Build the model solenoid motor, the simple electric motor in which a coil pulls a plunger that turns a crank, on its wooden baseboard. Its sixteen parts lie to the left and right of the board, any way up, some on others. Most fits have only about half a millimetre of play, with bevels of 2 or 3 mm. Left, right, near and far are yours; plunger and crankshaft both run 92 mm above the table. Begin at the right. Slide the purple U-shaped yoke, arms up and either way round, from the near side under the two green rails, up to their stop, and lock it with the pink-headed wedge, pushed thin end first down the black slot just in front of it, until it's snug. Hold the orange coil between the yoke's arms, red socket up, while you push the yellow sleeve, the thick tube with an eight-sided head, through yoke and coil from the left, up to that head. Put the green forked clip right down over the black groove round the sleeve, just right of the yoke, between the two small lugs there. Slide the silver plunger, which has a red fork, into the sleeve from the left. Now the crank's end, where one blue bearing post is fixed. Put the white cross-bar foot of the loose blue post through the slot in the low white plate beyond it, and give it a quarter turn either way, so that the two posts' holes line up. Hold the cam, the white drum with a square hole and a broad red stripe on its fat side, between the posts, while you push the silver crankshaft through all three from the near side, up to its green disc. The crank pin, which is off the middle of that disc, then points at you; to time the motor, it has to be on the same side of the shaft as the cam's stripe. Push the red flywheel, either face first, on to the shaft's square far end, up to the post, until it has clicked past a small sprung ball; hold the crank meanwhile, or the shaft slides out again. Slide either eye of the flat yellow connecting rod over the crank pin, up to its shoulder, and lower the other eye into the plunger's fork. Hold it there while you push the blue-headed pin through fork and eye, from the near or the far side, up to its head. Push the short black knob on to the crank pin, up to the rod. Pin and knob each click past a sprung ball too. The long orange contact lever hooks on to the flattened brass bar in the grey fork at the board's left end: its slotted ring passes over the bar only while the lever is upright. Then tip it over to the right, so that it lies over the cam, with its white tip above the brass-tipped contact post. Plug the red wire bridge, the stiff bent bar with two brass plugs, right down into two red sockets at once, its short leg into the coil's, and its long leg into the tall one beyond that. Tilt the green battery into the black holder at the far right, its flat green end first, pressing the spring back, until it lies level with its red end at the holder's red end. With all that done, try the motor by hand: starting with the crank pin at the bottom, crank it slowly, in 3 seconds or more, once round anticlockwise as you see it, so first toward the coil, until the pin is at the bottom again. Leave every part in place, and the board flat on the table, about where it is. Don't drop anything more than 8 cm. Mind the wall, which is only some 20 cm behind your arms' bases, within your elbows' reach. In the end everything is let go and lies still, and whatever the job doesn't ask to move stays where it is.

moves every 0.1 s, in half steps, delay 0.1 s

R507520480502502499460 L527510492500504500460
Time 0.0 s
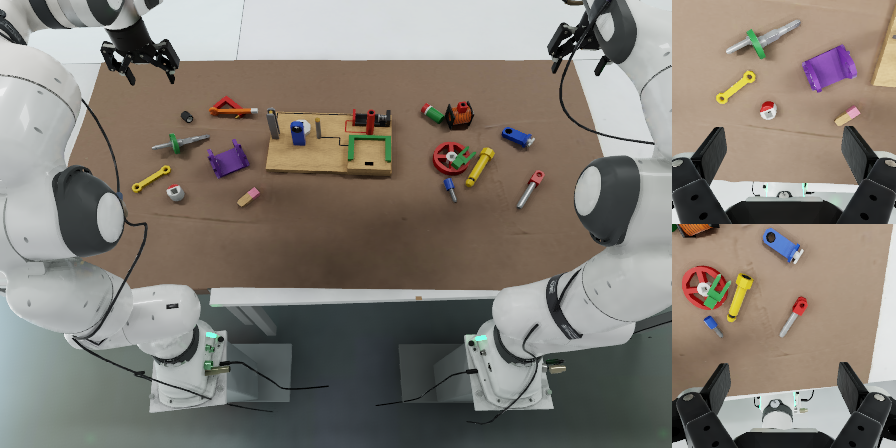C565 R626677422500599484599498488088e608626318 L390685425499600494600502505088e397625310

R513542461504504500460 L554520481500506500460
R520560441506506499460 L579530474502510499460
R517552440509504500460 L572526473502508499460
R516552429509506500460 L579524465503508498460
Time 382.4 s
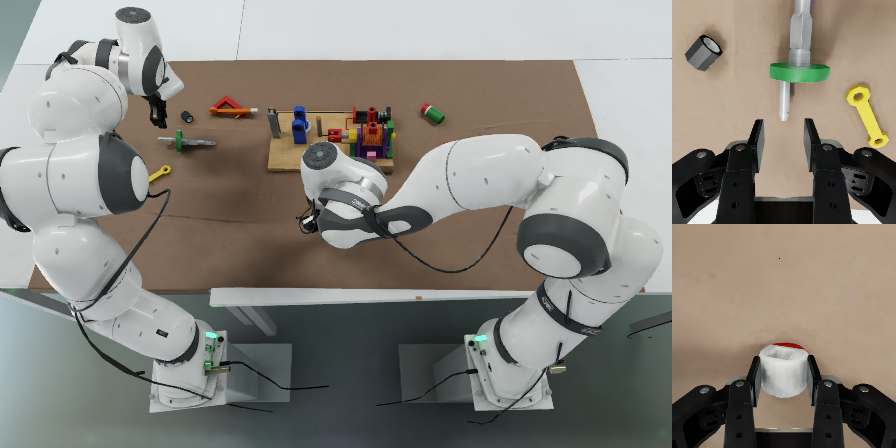C565 R490757366500600500591500541040e580630318 L371736440478598498512500401034e399631329

L499504503503448498500
L498506505503444498500
L499506510503442498500
L499506514503442498500
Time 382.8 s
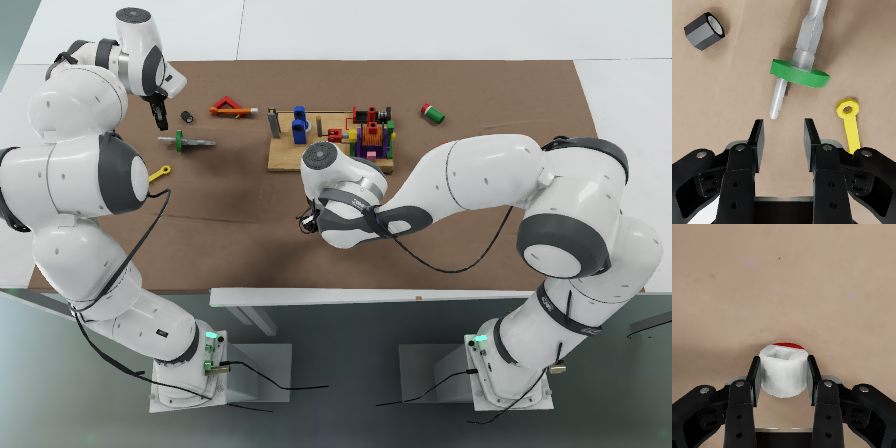C565 R490757366500600500591500541040e580630318 L371736438479598495538504407034e399631329

L498506517503442498500
L499508519503440498500
L502508520505440497500
L502508520505440497500
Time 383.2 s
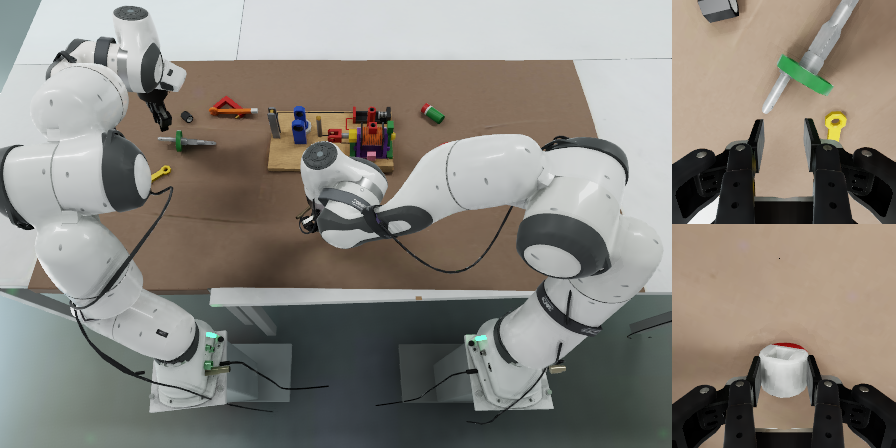C565 R490757366500600500591500541040e580630318 L370737438480598492562506422034e399632330

L502508520503442498500
L502508520503442496500
L503508521503442496500
L503508521503442498500
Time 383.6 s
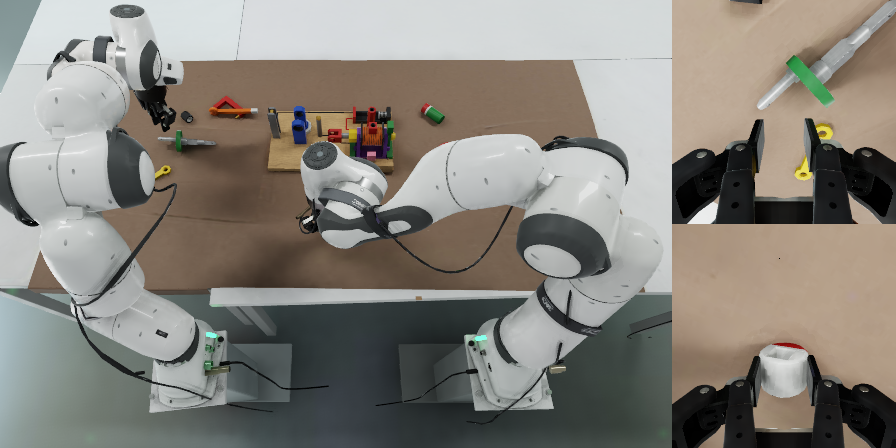C565 R490757366500600500591500541040e580630318 L370738437483598489581507442034e400633332

L503510521503440498500
L502510520503440498500
L502510520503442498500
L500508521503442498500
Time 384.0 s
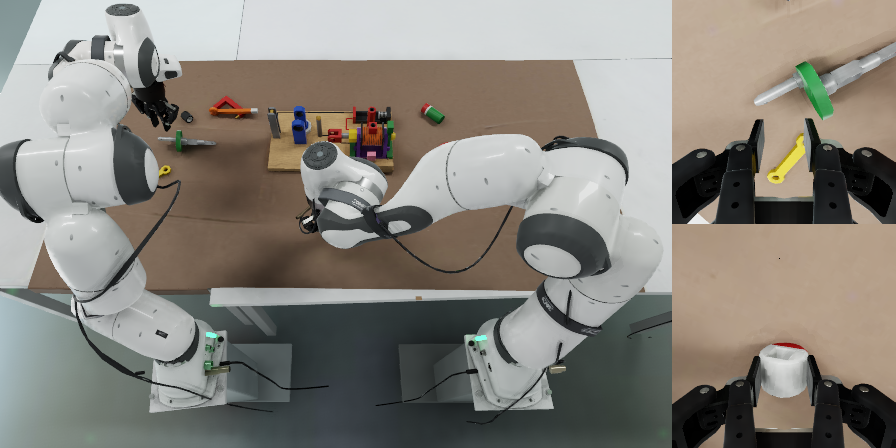C565 R490757366500600500591500541040e580630318 L370739438487598487594508468034e400634334

L502508520505442497500
L502508520505442497500
L502508520503442498500
L502508520504442500500
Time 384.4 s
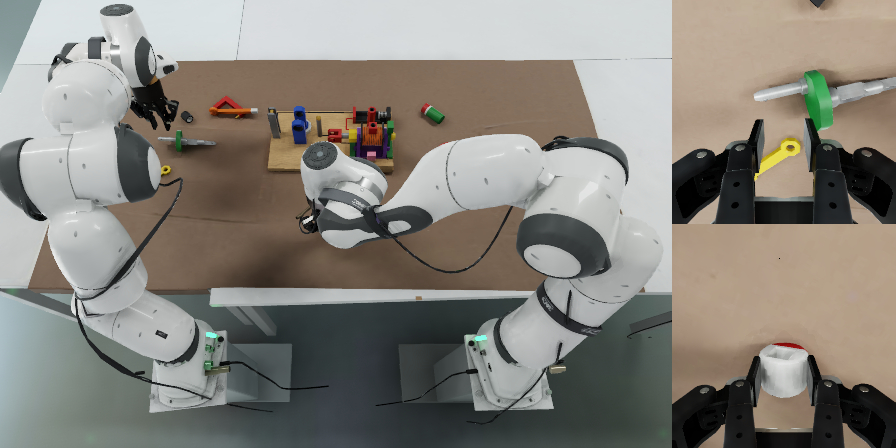C565 R490757366500600500591500541040e580630318 L369740438491599487600509496034e401634335

L503508521504442500500e504514523
L503510521503442498500e503514521
L503510521505440497500
L501512522505440497500
